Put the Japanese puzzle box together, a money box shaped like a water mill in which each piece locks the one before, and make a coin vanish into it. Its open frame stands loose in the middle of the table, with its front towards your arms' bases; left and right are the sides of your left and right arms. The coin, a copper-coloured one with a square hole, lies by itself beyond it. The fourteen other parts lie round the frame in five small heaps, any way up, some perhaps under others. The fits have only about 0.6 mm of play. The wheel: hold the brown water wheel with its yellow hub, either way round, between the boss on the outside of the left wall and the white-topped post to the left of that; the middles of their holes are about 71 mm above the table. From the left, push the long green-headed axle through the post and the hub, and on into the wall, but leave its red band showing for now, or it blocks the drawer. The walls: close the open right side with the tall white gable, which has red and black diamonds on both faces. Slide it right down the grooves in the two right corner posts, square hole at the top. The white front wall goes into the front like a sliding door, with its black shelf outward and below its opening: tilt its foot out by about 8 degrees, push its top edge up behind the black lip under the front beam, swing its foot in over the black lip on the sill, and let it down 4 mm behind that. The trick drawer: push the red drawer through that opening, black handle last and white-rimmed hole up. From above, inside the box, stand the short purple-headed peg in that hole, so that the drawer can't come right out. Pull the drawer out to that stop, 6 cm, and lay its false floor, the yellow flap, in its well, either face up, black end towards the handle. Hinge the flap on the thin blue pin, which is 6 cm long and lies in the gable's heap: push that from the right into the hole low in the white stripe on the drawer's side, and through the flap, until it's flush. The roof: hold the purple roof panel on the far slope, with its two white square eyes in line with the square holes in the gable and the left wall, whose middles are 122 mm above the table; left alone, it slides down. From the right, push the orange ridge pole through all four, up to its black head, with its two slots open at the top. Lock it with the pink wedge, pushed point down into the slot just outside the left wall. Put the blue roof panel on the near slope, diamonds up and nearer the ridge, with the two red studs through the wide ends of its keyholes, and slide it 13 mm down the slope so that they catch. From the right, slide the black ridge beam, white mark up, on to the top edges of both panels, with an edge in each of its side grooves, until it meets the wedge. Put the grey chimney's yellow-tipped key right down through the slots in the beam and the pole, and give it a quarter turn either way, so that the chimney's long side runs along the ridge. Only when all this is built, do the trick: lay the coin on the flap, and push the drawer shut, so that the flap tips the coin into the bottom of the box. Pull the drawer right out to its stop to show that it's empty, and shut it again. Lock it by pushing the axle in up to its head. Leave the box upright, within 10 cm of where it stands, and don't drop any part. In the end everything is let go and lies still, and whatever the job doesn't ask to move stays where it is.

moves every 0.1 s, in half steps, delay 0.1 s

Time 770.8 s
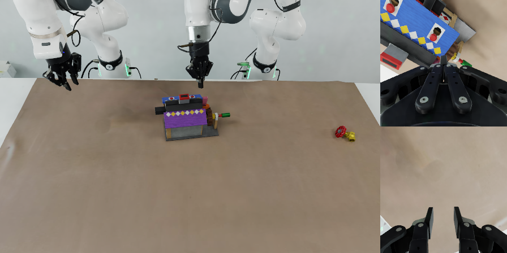C553 R400655408499600500450499414031e387575527 L515672427509588453570528566000e597576529

L590490487500466522500
L594496487502462524500
L582496493502468522500
L586502491502466524500
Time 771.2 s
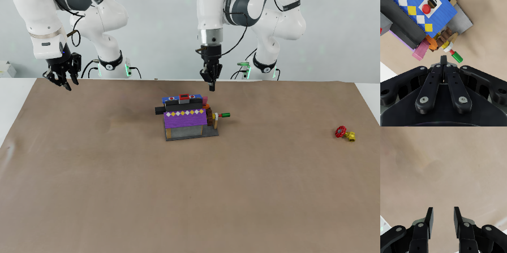C553 R400655408499600500450499414031e387575527 L526672423509589456555532577000e599576532

L590508489502462524500
L576508495500468520500
L580516493502464522500
L580522493502460524500
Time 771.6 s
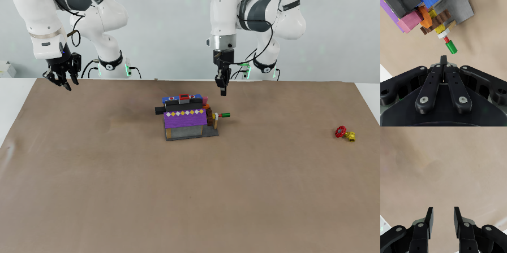C553 R400655408499600500450499414031e387575527 L536674419509591459539535585000e601576534

L566518497502468522500
L568528495502464522500
L568536497502458524500
L566552497502452526500
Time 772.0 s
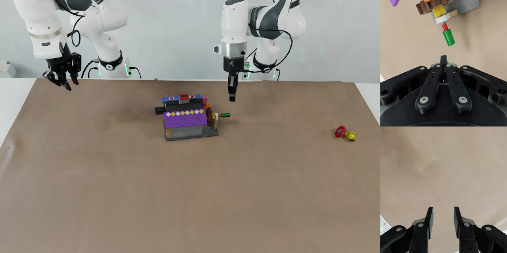C553 R400655408499600500450499414031e387575527 L545679416508592462519536591000e601576533

L558562497504452524500
L542552499504462520500
L522552500504472518500
L508546500502478514500
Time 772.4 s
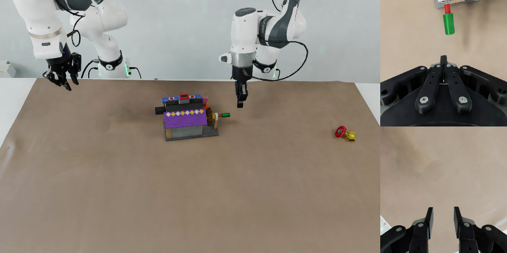C553 R400655408499600500450499414031e387575527 L553687415508593465498536593000e599576531

L502544502502482512500
L502534502502486510500
L500528502500492506500
L498522502498494504500
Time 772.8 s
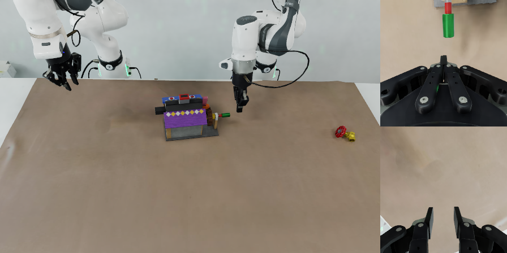C553 R400655408499600500450499414031e387575527 L552693415506594467490534594000e598576527

L496518502
L498518502
L498518500
L500518500
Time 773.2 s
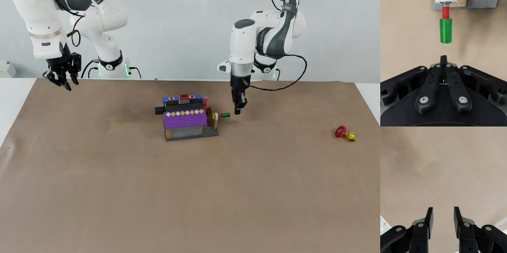C553 R400655408499600500450499414031e387575527 L551696415506594467488534593000e597576524

L502514500
L504508500
L506502500
L506500498
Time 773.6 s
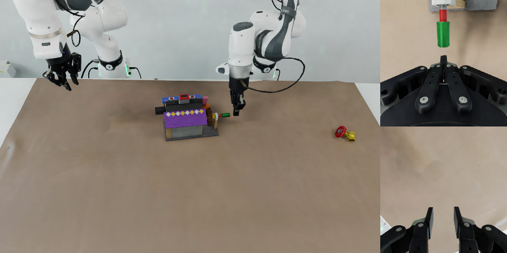C553 R400654408499600500450499414031e387575527 L550698415506594467488533593000e596576522

L506498498
L506498500
L506500502
L504500504
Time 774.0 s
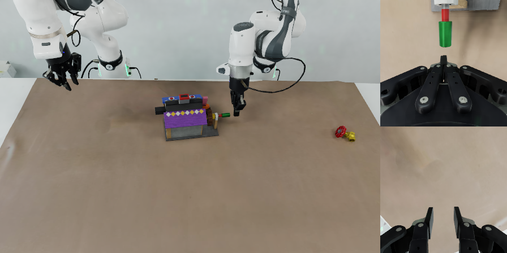C553 R400655408499600500450499414031e387575527 L551698414505594466488534593000e596576522

L504498504
L502496504
L502496502
L502494502
L502494502
L502494502
L502496502
L502496502
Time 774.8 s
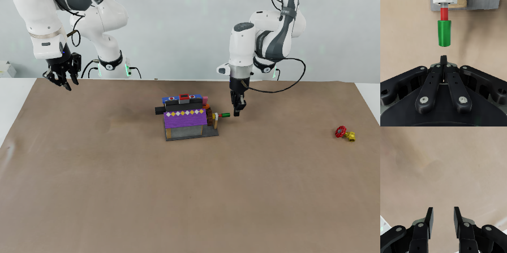C553 R400655408499600500450499414031e387575527 L551698415505594466488535593000e596576523

hold
hold
hold
hold
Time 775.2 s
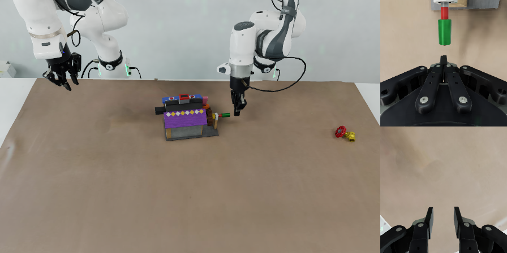C553 R400655408499600500450499414031e387575527 L551698415505594465488535593000e596576523

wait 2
L496502500
L492502502
L492502502
L494502500
L496502498
hold
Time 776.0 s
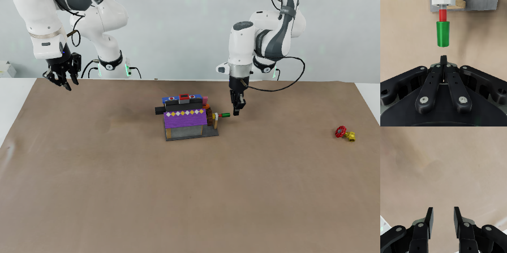C553 R400654408499600500450499414031e387575527 L550698415505594465488535593000e596576523

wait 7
L496500498
L496500498
L496500498
L496500498
L496502498
L496502498
L496504500
L498504500
hold
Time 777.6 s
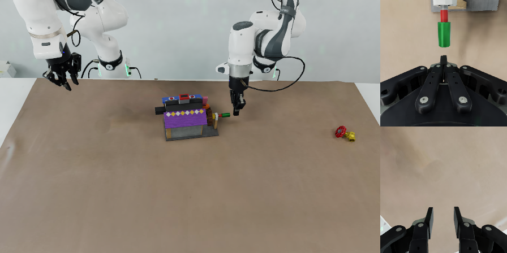C553 R400654408499600500450499414031e387575527 L550698415506594466488535593000e596576523

hold
hold
L494498500
L490498500
L490498500
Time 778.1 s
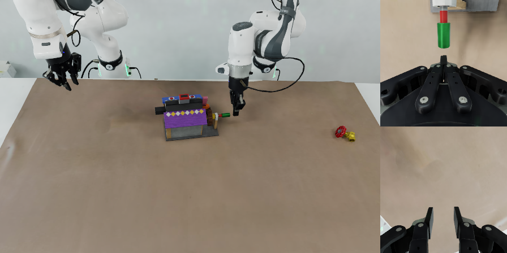C553 R400654408499600500450499414031e387575527 L550698415505594466488535593000e596576522

L492500500
hold
hold
hold
